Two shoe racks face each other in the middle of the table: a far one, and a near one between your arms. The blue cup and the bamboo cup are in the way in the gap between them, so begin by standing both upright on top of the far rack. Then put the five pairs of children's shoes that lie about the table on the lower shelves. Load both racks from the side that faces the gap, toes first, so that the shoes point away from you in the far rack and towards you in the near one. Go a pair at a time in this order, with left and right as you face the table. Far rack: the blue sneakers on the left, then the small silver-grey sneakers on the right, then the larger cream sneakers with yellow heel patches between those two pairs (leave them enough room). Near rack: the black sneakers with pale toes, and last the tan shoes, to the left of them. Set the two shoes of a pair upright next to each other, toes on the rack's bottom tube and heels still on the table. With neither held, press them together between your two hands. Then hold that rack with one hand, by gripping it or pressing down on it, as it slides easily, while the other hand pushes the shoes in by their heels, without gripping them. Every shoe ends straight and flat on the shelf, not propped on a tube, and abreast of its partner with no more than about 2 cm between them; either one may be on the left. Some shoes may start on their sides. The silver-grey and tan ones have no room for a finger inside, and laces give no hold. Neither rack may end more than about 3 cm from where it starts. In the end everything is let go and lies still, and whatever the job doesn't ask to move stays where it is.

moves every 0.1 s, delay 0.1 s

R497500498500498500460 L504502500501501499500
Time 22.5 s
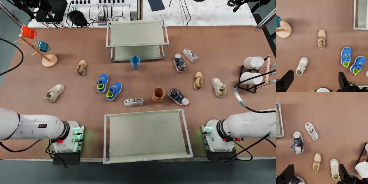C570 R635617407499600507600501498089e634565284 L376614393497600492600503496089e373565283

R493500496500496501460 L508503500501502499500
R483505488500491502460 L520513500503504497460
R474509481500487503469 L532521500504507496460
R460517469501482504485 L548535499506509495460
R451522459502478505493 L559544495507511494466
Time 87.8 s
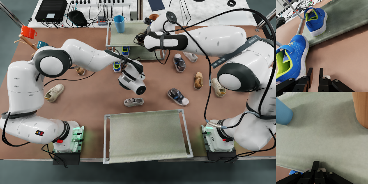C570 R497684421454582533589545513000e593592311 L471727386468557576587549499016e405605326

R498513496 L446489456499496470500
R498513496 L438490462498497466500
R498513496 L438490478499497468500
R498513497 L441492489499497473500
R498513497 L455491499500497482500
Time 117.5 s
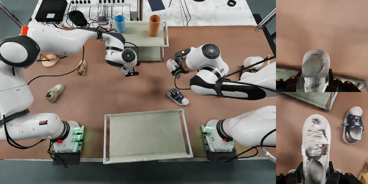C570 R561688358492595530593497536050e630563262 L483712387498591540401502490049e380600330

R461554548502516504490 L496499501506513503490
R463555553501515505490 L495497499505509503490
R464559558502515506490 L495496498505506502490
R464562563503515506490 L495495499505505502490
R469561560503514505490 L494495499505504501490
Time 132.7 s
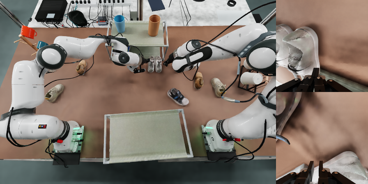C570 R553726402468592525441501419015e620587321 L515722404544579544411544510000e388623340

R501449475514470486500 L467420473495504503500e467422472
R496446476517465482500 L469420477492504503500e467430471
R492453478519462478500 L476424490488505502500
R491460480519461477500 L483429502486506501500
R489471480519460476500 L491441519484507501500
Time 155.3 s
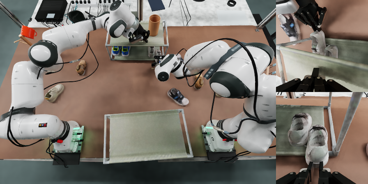C570 R541726407507566575600491498015e586594307 L514685424551585512414551505000e388624340

R497501519502499482500 L499510499
R497503520502499481500 L499510499
R496505521502499480500 L499510499
R496506521502499481500 L499510499
R497506521502499482500 L499510499
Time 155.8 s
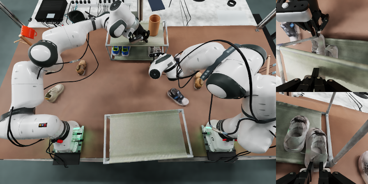C570 R541723412521562576595469498015e584596307 L514685424551585512414551505000e388624340

R497506522502498487500 L499510499
R498507523502498492500 L499510499
R499507524502499496500 L499510499
R501506524 L499510499
R502506523 L499510499
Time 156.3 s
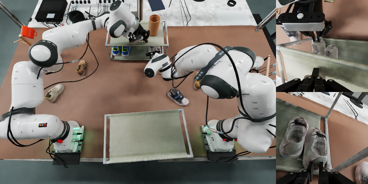C570 R541723418528557577590457499015e581601309 L514685424551585512414551505000e388624340

R502506522 L499510499
R500505516 L499510499
R499506512 L499510499
R499507509 L499510498
R499507508 L499510498
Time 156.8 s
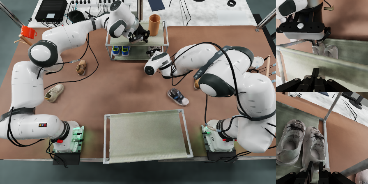C570 R542723422529557577590456498015e581603311 L514685424551585512414551505000e388624340

R499505504 L499510498
R498504501 L499510498
R498501493 L499510498
R498498485 L499510498
R498498475 L499510499
R499497466 L499510498
R502495467 L499510498
R505491471 L499510499
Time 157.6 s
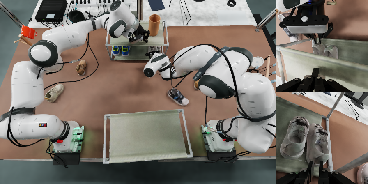C570 R540725418528557577589455500015e580603309 L514685424551585512414551505000e388624340

R507489479 L499510498
R508488486 L499510499
R508489490 L499510498
R507490492 L499510499
R507490492 L499510499
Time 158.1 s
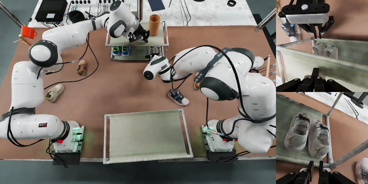C570 R540725414529557577589455501015e580601307 L514685424551585512414551505000e388624340

R507491492 L499510499
R506491493 L499510499
R503492495 L499510499
R501494498 L499510499
R500498500 L499510499
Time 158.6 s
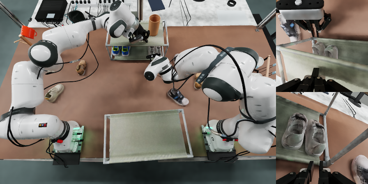C570 R542723412529557577590456498015e581599306 L514685424551585512414551505000e388624340

R499501502 L499510499
R499502503 L499510499
R499502503 L499510499
R498502502 L499510499
R498502502 L499510499
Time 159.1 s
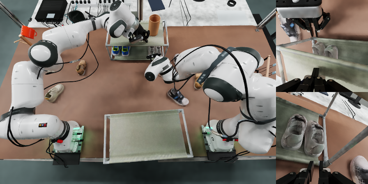C570 R542722411529556577590456499015e581597304 L514685424551585512414551505000e388624340

R498503502 L499510499
R498503502 L499510499
R498503502 L499510499
R498503502 L499510499
R498501497 L499506499
R498500492 L499503500
R498496479 L499496501
R499493468 L499489502
R508485459496501500540 L499478499
R517476455492501501540 L499467497
R538469454484503503540 L499459496
R556465453477505505540 L497455495
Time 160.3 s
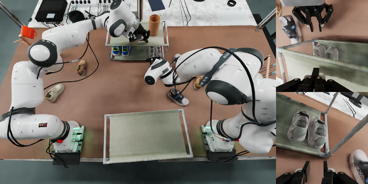C570 R542720402529559575590457500043e585591301 L515682422551585510414551505000e387622340

R574467454471505506540 L495455486
R585468454467504508533 L493455477
R589472454467504509520 L492457466502500503500
R588476454468503509507 L490459460502500503500
R583479453470503509500 L488468466502500504500
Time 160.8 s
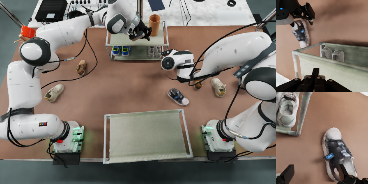C570 R573711391529584545593464507089e606575296 L517671414552585509415552505000e384617339

R577482453472502509500 L488475474502499503500
R575485453473502510500 L489482486502499503500
R575486454474502510500 L492485494502499502500
R578486453474503510500 L495486499
R579486453475503510500 L496485501
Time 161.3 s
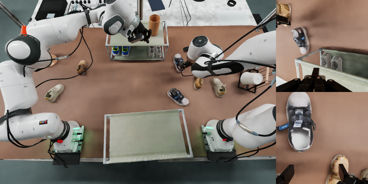C570 R601708378523596513596475511089e623567289 L515668407550586508413550505000e380611337

R577487452476503510500 L497484502
R575489451477502511500 L497483502
R572492449478502512500 L496485502
R569495449480503512500 L496488501
R564499450483503512500 L497494500
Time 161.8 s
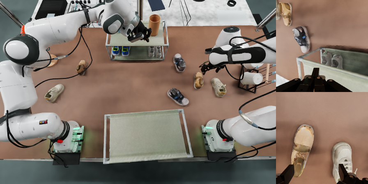C570 R635706363516597481598486512089e633565283 L515665408550586510413550505000e379610336

R558502451485502512500 L498499498
R544507457491501511500 L500502498
R533511462496500509500 L500504498
R517514473499500507500 L500503499
R506514482501499506500 L500502500
